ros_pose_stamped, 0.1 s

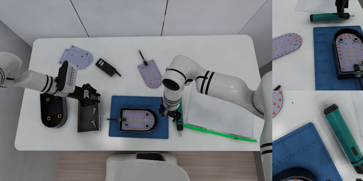R 267 -113 98, -20 -7 -98, -44 -88 15, 43. L 331 188 149, 0 -58 -82, -100 1 0, 21. Camera 157 -2 852, 28 4 -96, 2 -100 -3
right_pose: {position: {x: 0.2668, y: -0.1132, z: 0.0985}, orientation: {x: 0.967, y: -0.234, z: -0.089, w: 0.058}}
right_gripper: {position: 0.0432}
left_pose: {position: {x: 0.3309, y: 0.1883, z: 0.1494}, orientation: {x: 0.671, y: -0.677, z: 0.213, w: 0.214}}
left_gripper: {position: 0.0205}

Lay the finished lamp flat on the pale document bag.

right_pose: {position: {x: 0.2573, y: -0.0907, z: 0.1014}, orientation: {x: 0.949, y: -0.299, z: -0.067, w: 0.071}}
right_gripper: {position: 0.0440}
left_pose: {position: {x: 0.3308, y: 0.1884, z: 0.1493}, orientation: {x: 0.671, y: -0.677, z: 0.213, w: 0.214}}
left_gripper: {position: 0.0212}
